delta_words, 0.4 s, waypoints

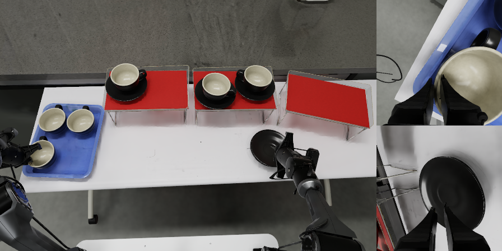R 354 827 361, 11 79 60, -14 61 -78, 11. L -549 873 327, -5 98 19, 85 -6 52, 8. Camera 936, 3 88 48, 100 -3 0

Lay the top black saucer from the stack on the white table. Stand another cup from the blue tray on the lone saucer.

R left 12 down 3 near 48 tipaway 5 tipright 1 open 7 L right 0 tipaway 0 close 8
